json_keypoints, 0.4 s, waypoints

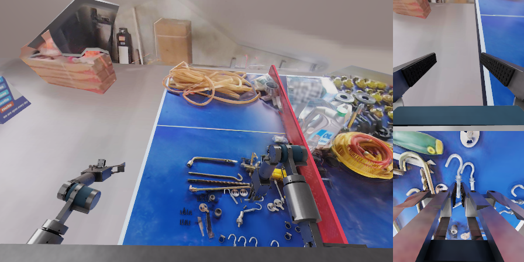R 426 -265 43, 0 -1 -100, -100 0 0, 9. L 570 401 101, 72 2 -69, 2 -100 0, 93. Base. Camera 54 3 898, 69 -1 -73, 1 -100 2
{"right": {"points": [426.0, -264.1, 162.7, 440.1, -264.8, 42.7, 411.3, -264.7, 42.7]}, "left": {"points": [483.1, 399.1, 183.4, 571.1, 344.5, 100.5, 569.0, 457.3, 100.9]}, "base": [0.0, 0.0, 0.000]}

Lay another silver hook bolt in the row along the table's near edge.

{"right": {"points": [387.8, -291.0, 190.4, 398.9, -287.9, 70.5, 377.7, -294.1, 70.4]}, "left": {"points": [482.9, 399.5, 183.5, 570.8, 344.9, 100.6, 568.7, 457.8, 100.9]}, "base": [0.0, 0.0, 0.002]}
